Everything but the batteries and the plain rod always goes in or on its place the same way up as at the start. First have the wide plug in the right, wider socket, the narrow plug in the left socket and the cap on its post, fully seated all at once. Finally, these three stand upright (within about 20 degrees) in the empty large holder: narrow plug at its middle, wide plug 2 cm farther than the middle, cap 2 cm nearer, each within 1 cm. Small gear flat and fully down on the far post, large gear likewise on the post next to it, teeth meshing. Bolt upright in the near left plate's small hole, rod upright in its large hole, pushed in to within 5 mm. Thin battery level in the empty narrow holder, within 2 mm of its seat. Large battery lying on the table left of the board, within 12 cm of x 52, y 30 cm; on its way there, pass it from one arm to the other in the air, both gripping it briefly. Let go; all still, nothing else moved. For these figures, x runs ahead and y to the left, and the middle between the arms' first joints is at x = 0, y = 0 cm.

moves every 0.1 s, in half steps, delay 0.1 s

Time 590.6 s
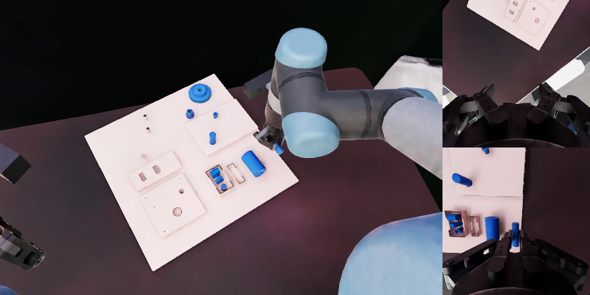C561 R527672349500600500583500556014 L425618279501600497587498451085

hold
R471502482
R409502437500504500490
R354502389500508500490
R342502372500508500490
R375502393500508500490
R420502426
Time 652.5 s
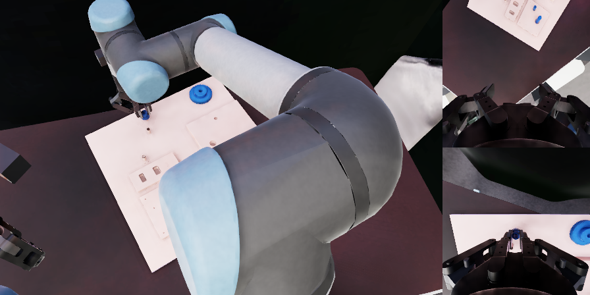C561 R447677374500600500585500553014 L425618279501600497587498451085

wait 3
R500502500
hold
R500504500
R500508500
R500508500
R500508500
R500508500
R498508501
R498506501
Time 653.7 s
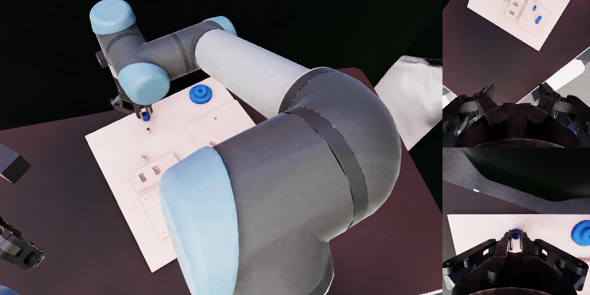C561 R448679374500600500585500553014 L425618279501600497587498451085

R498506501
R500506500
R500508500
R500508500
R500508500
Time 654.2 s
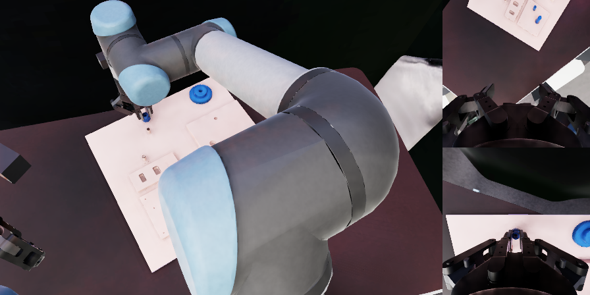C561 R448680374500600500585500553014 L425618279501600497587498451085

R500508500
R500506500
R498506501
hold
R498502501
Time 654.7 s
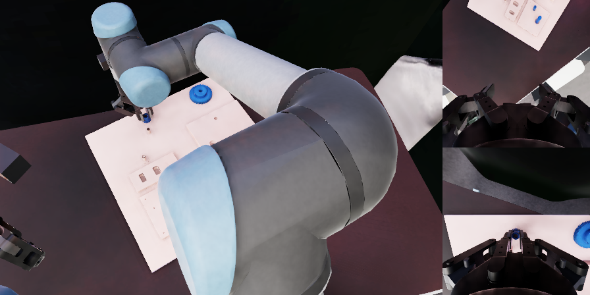C561 R448681374500600500585500553014 L425618279501600497587498451085

R500498500
R500498500
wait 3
R500498500500500500514
R500498500500500500514
R500498500500500500514
R500498500500500500514
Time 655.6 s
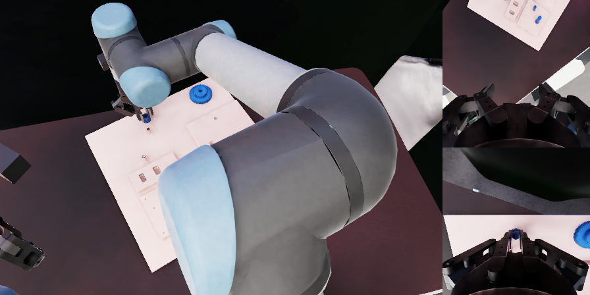C561 R448681374500600500585500553015 L425618279501600497587498451085

R500498500500500500513
R498498501
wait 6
R498490501
R500482500
R500476500500500500519
R499474498501500502519
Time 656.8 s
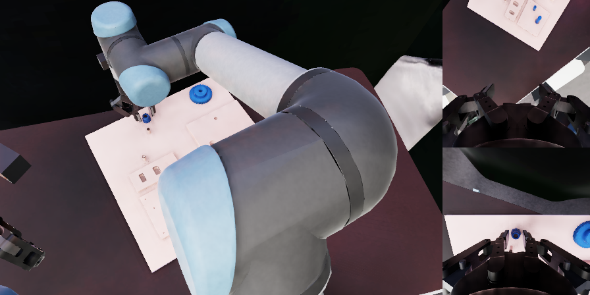C561 R448680374500600499585500553028 L425618279501600497587498451085

R500478500501500502519
R500482500501500502519
R500488500500500500510
R500492500
R500494500
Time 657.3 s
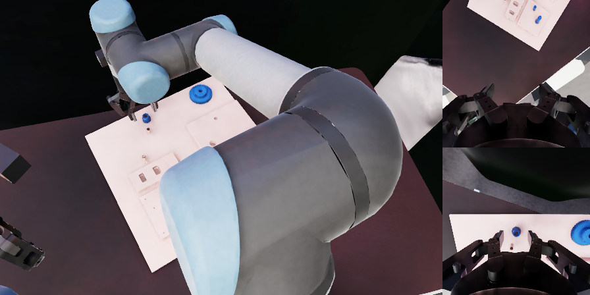C561 R448678374500600499585500553047 L425618279501600497587498451085

R500494500
R500496500
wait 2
R542498527
R634498584
R731498631
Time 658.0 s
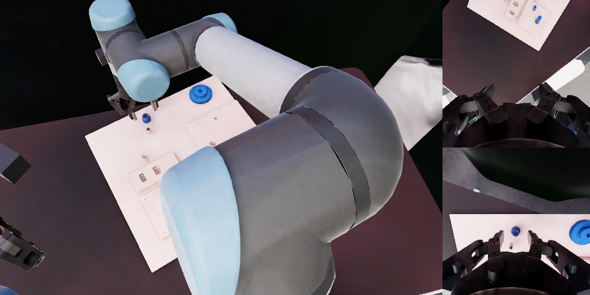C561 R449677375500600499585500553047 L425618279501600497587498451085

R713500619
R712500607
R648502569
R596502541
R555504522
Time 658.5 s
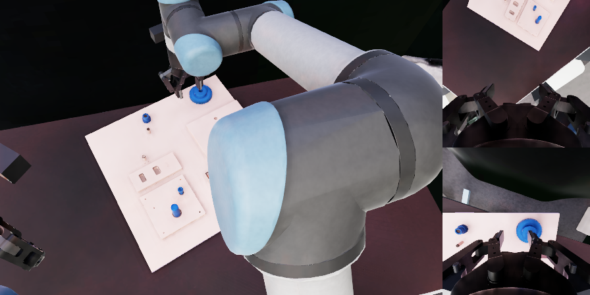C561 R477676391500600500585500553047 L425618279501600497587498451085

R528504510
R514504503
R504504498
R497504497
R494504496
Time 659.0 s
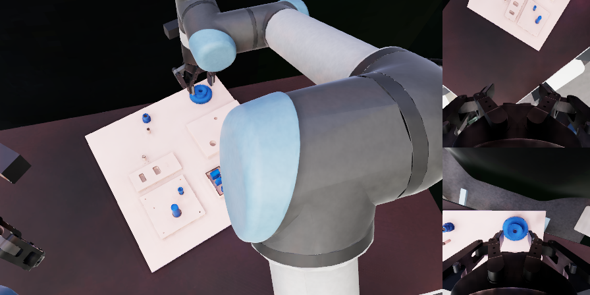C561 R483676393500600500585500553047 L425618279501600497587498451085

R494504496
R494504496
R493504494
R493504494
R494502496
R494502496
R494502496
R493504499
R493508499
R492510501
R492510501
R492512501
R492514501
R492514501
R494514501
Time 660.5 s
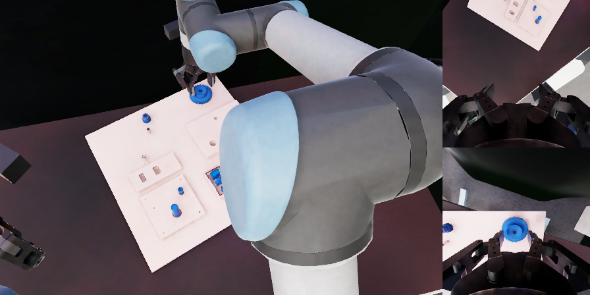C561 R483677394500600500585500552047 L425618279501600497587498451085

R494514501
R494514501
R494514501
R494516501
R493514499
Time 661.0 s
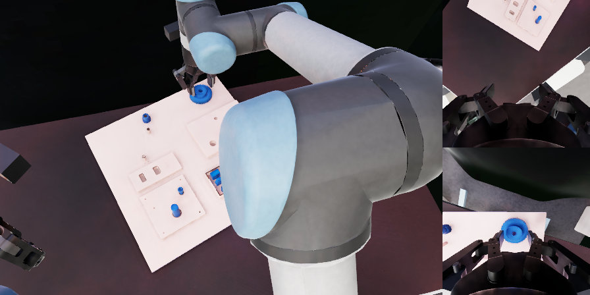C561 R483678394500600500585500552047 L425618279501600497587498451085

R493514499
R494514501
R493514499
R493512499
R493510499
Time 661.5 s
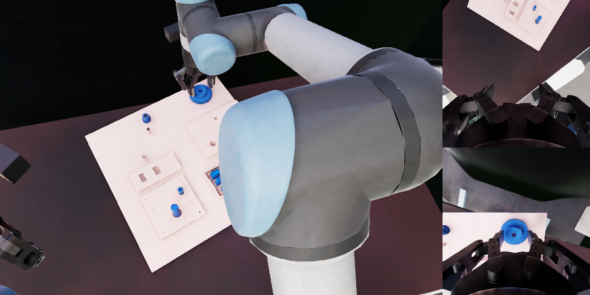C561 R483679394500600500585500552047 L425618279501600497587498451085

R493510499
R493508499
R493506499
R493504499
R493504499500500500460
R493504499500500500460
R495504498500500500460
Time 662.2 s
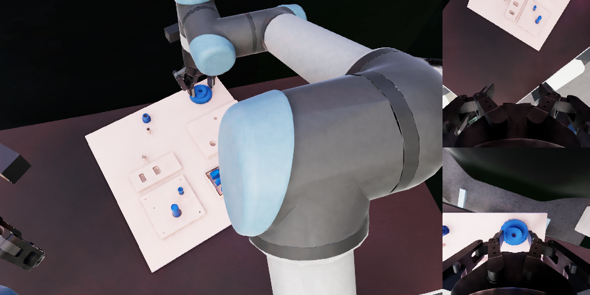C561 R483680394500600500585500552047 L425618279501600497587498451085

R495506498
R495506498500500500462
R494506496500500500469
R494506496500500500469
R494506496500500500469
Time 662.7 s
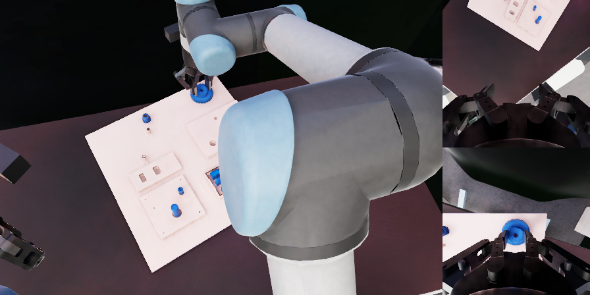C561 R483680395500600500585500552032 L425618279501600497587498451085

R494506496
R494506496
R494506496
R494506496
R494506496
R496506495
R496506495
R496506495
R496506495
R496506495
R496506495
R496506495
R498506496
R498506496
R498506496
R498506496
R498506496
R498494496
R498482496
R498480496
R499482498
R498482501
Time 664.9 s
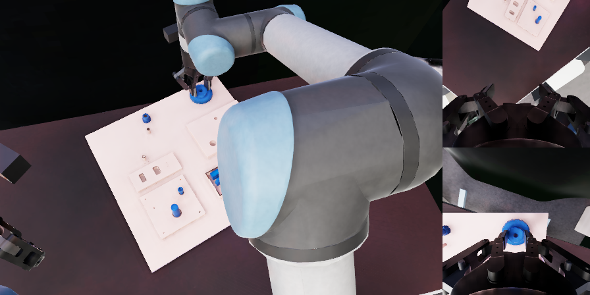C561 R482679394500600500585500552032 L425618279501600497587498451085

R499484503
R497486503
R498486505
R498488505
R498490505
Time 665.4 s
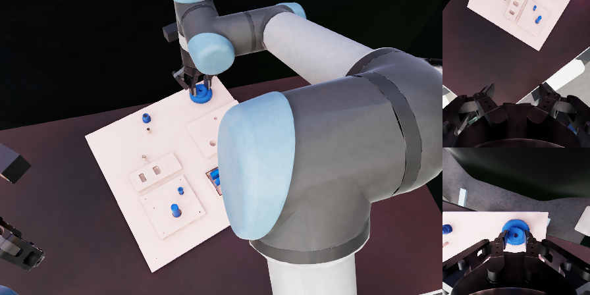C561 R482678393500600500585500552032 L425618279501600497587498451085

R499494503
R499496503
R499496503
R501496502
R501496502
R501496502
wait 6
R457492466
R368472385
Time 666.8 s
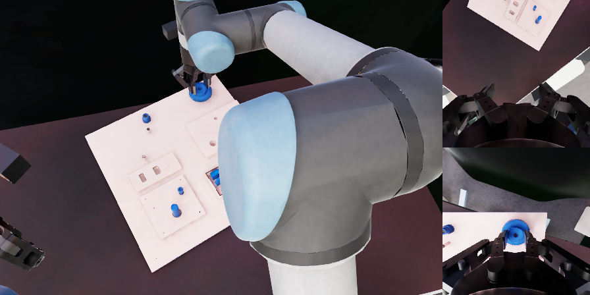C561 R482677394500600500585500552032 L425618279501600497587498451085

R288454297
R307460311
R354470349
R382476364
R425486406
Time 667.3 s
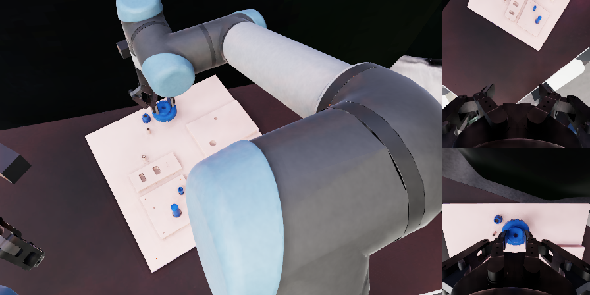C561 R459672373500600500585500552032 L425618279501600497587498451085

R453494437
R481500471
R499504494
R507506506
R512506512
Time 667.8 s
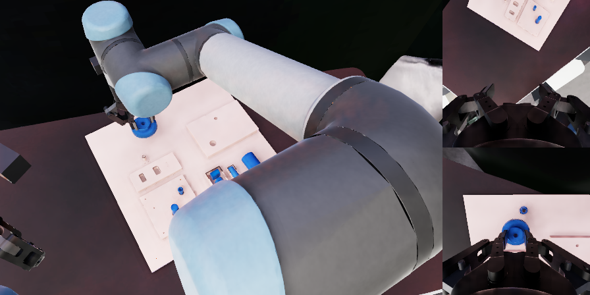C561 R450670361500600500585500552032 L425618279501600497587498451085

R513506514
R515506515
R515506515
R515506515
R513506516
R513506514
R512506512
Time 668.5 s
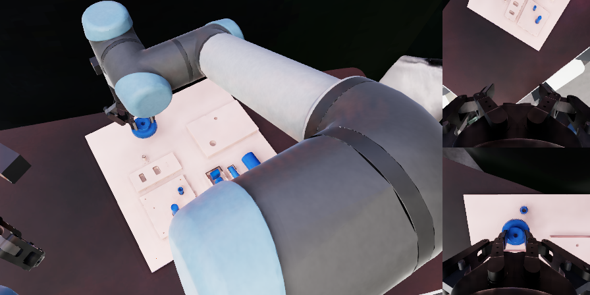C561 R450670362500600500585500552032 L425618279501600497587498451085

R509506511
R508506509
R508506509
R507506510
R507506510
R506506508
R506506508
R506506508
R506506508
R506506508
R506506508
R506506508
R504504505
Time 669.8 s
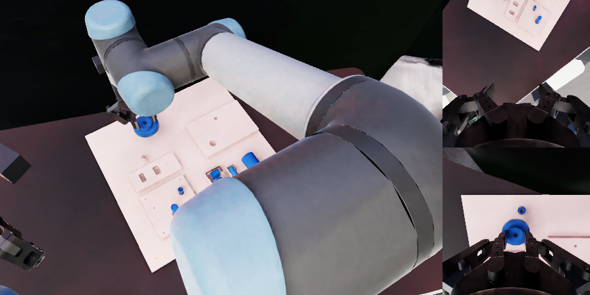C561 R451670362500600500585500552032 L425618279501600497587498451085

R502502504
hold
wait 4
R497502499500496500490
R497508499
R498510501500492500490
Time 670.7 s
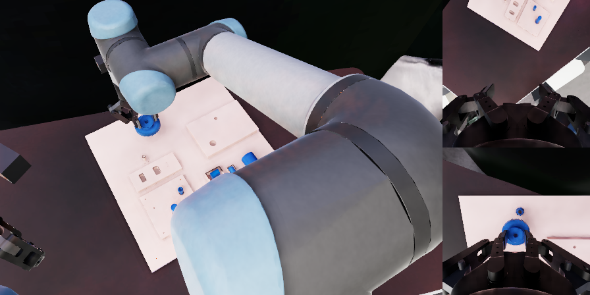C561 R451671363500600500585500553032 L425618279501600497587498451085

R498510501500494500490
R498512501
R498512501
R498514501
R498514501
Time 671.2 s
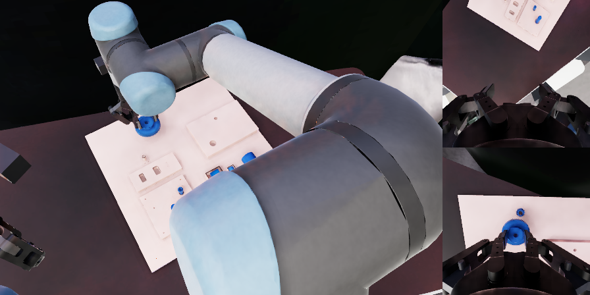C561 R451672364500600500584500555032 L425618279501600497587498451085

R497512499
R497512499
R497510499
R497510499
R497510499
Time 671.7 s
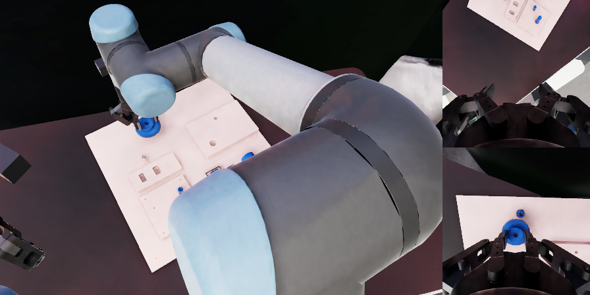C561 R451673364500600500584500555032 L425618279501600497587498451085

R497510499
R497510499
R497508499
R497508499
R497506499
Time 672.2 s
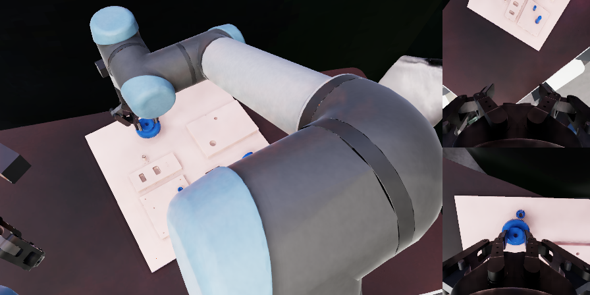C561 R451675364500600500584500555032 L425618279501600497587498451085

R497506499
R497506499
R497506499
R497504499
R497504499
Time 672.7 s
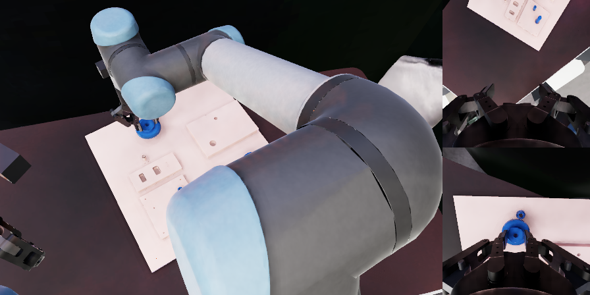C561 R451675364500600500584500555032 L425618279501600497587498451085

R497504499
R499504498
R499504498
R500504500
R500504500
R500504500
R500504500
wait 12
R500504500
R502504499
R502506499
R502506499
R502506499
R502506499
R501506497
R501506497
R501506497
R501506497
R501506497
R501506497
R501506497
R501506497
R501506497
R501506497
R501506497
R501506497
R501506497
R501504497
R501500497
R501498497
R501494497
R501494497
R502494499
R502494499
R502494499
R502494499
R500494500
R500496500
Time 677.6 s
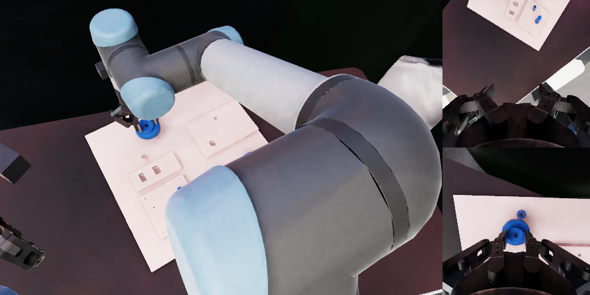C561 R450676364500600500583500555032 L425618279501600497587498451085

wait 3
R500498500
R502496499
R503496497
R503498497
R503500497
hold
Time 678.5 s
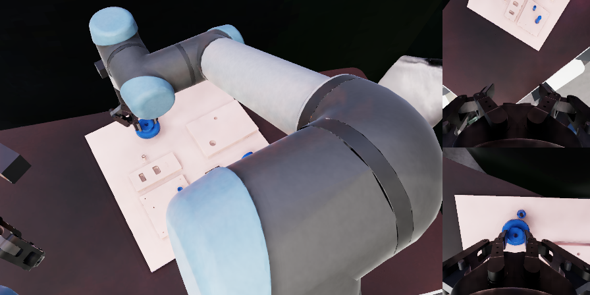C561 R450675364500600500583500555032 L425618279501600497587498451085

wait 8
R499502503
hold
R499504503
R499504503
R499504503
R499506503
R498506501
R498508501
R498508501
R498508501
R498508501
R498508501
R498506501
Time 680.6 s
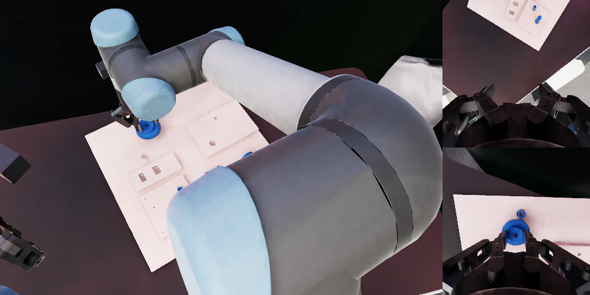C561 R451676364500600500583500555032 L425618279501600497587498451085

R500506500
hold
hold
hold
hold
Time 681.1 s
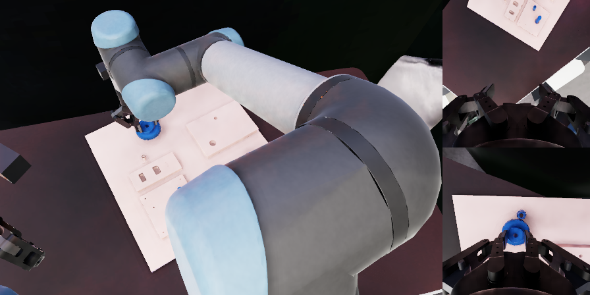C561 R450677364500600500583500555032 L425618279501600497587498451085

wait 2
R500502500
hold
R500504500
R500506500
R500506500
R500508500
R500508500
R499508498
R499508498
R499506498
R499504498
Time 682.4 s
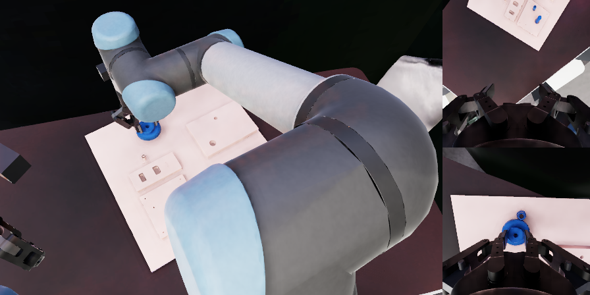C561 R450677364500600500583500555032 L425618279501600497587498451085

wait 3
R500504500
R500506500
R500506500
R500506500
R500506500
R500506500
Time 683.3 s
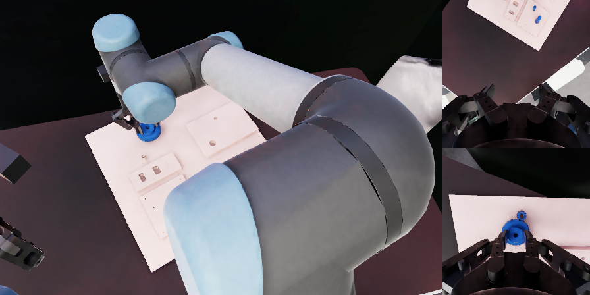C561 R450679364500600500583500555032 L425618279501600497587498451085

R500506500
R500506500
R500506500
R500506500
R500504500
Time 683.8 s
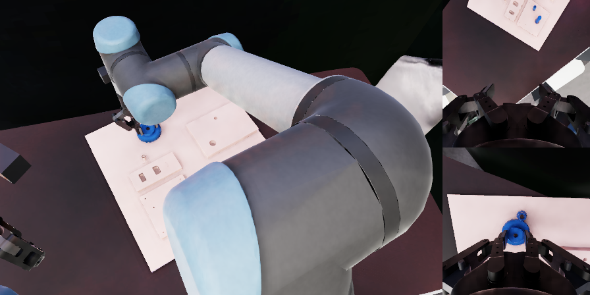C561 R450680364500600500583500555032 L425618279501600497587498451085

hold
hold
R500502500
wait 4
R502500499500500500514
R502500499500500500513
R502500499500500500513
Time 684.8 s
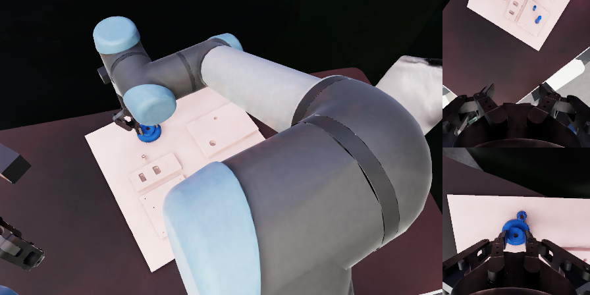C561 R450680364500600500583500555032 L425618279501600497587498451085

R502500499500500500513
R502500499500500500513
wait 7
R498492501
R498488501
R498480501
R499474503
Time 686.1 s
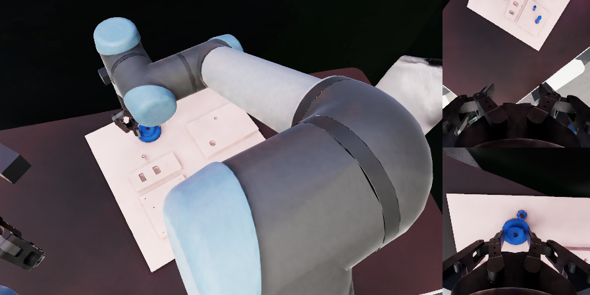C561 R451680364500600500583500555045 L425618279501600497587498451085

R499476503
R499480503
R499486503
R499490503
R499494503
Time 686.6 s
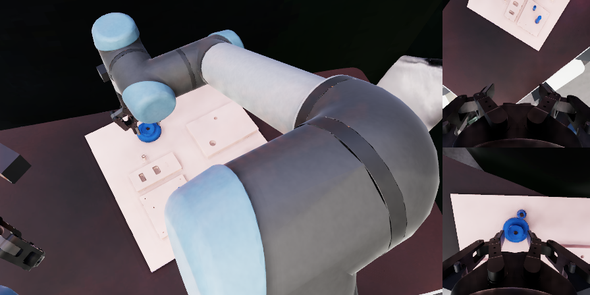C561 R451677364500600500583500555045 L425618279501600497587498451085

R499496503
hold
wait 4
R531502495493500494500
R611500480481502482500
R714492451464502468500
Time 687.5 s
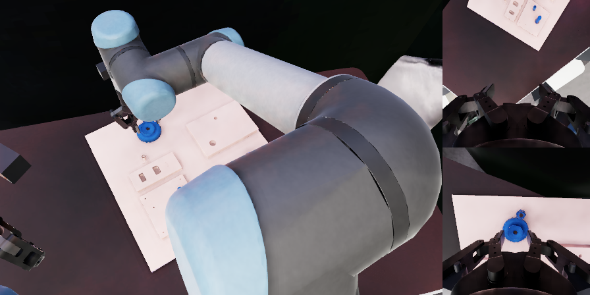C561 R452676364501600500583500555045 L425618279501600497587498451085

R701492450466502471500
R768480415451502462500
R706482426462502473500
R745470392450502469500
R684474412460502478500
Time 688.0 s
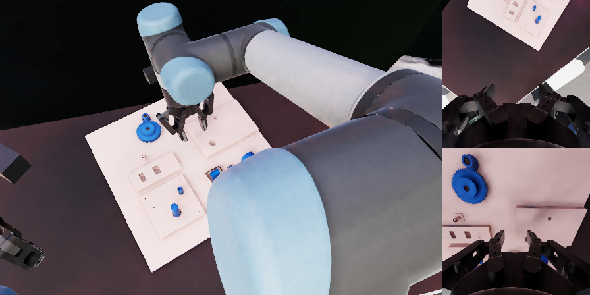C561 R483674357516597481584497554045 L425618279501600497587498451085

R699466392453500477500
R668468399459500481500
R624476420468500488500
R581484445479500492500
R545492468488500497500
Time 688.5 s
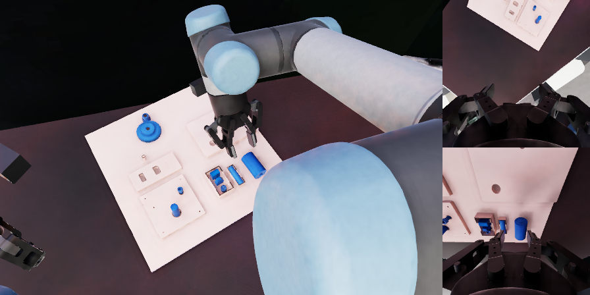C561 R510670343526589462584499554045 L425618279501600497587498451085

R523498482493500499500
R510500489
R505502491
R502502495
R502502495
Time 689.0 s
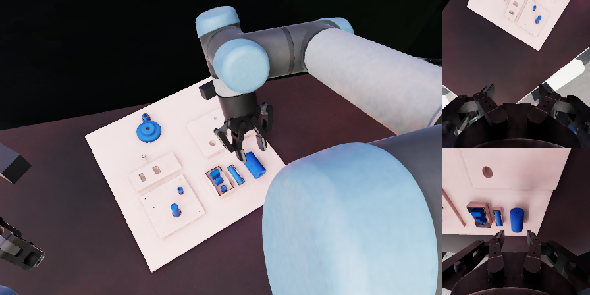C561 R514669340527587458584500554045 L425618279501600497587498451085

R500502496
R500502496
R500502496
R500502496
R500502496
R500502496
R500502496
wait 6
R498510505
R499520507
R497528508
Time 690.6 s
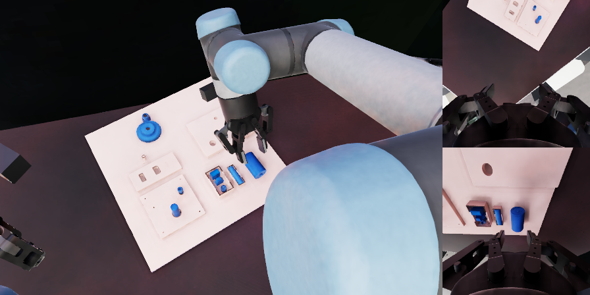C561 R514669340527587458584500554045 L425618279501600497587498451085

R497534508
R497532508
R498532505
R498530505
R498526505
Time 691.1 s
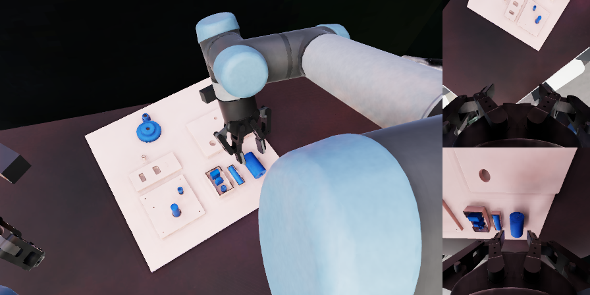C561 R514673341527587458584500554045 L425618279501600497587498451085

R498526505
R497524503
R497524503
R499520503
R499520503
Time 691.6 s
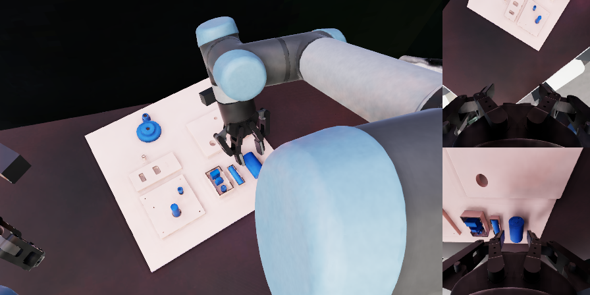C561 R513676342527587458584500554045 L425618279501600497587498451085

R499520503
R499520503
R499520503
R499518503
R499516503
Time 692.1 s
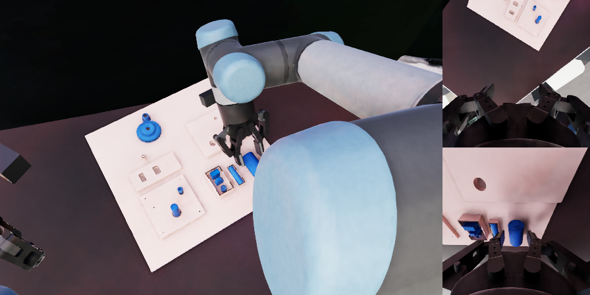C561 R513678342527587458584500554045 L425618279501600497587498451085

R500516500
R500514500
R498514501
R498514501
R499514503
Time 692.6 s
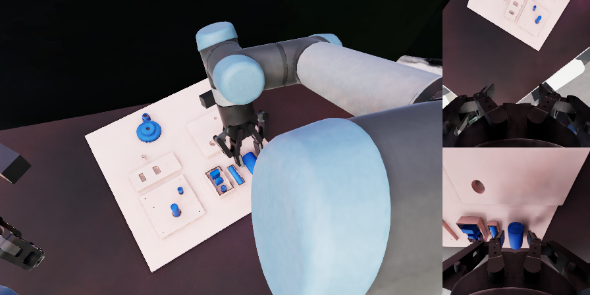C561 R513679343527587458584500554045 L425618279501600497587498451085

R499514503
R499514503
R499512503
R499512503
R499512503
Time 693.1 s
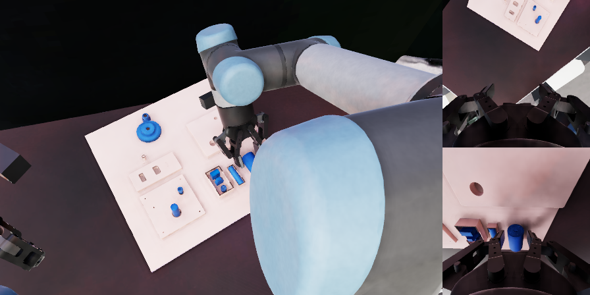C561 R513680343527587458584500554045 L425618279501600497587498451085

R499510503
R498508501
R500506500
R500506500
R500504500
hold
R500504500499502498460
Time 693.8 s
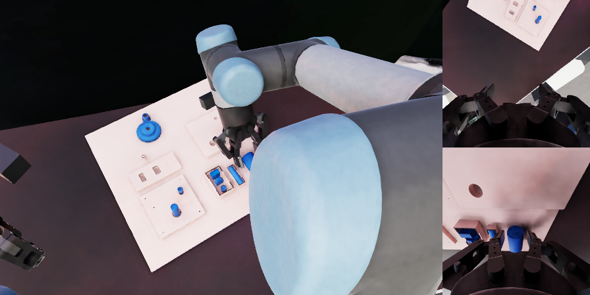C561 R513681343527587458584500554045 L425618279501600497587498451085

R500504500499502498460
R500504500499500498460
hold
R500504500500500500465
R500504500500500500469
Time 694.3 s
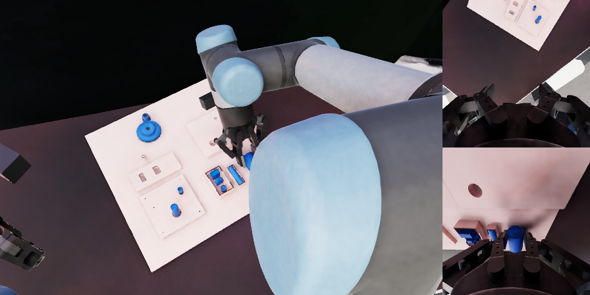C561 R513681343527587458584500554031 L425618279501600497587498451085

R500504500500500500469
R500504500500500500469
R500502500
R500502500
R500502500
R500502500
R500502500
R500502500
R500502500
R500502500
R500502500
R500502500
R500502500
R500502500
R500502500
R500502500
R500502500
R500502500
R500502500
R500490500
R500478500
R500466500
R499458503
R499452503
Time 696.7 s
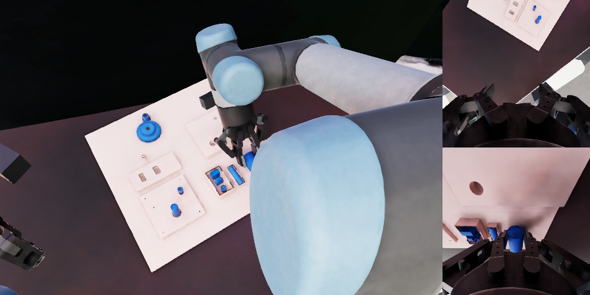C561 R513680342527586458584500554031 L425618279501600497587498451085

R500448504
R500446504
R500446504
R500458504
R499468503
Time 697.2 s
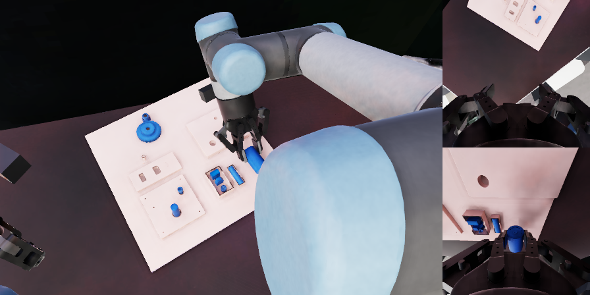C561 R513673342527586457584500554031 L425618279501600497587498451085

R499480503
R499486503
R500492504
R500492504
R500494504
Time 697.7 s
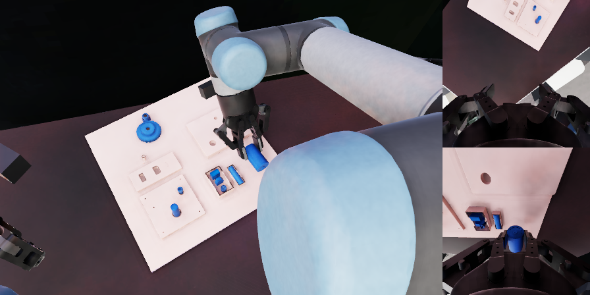C561 R513670342527586458584500554031 L425618279501600497587498451085

R500494504
R500494504
R500494504
R500494504
R499494503
R499496503
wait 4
R498500501
R494502501502504499490
R486504502506510499490
R477506501508518499490
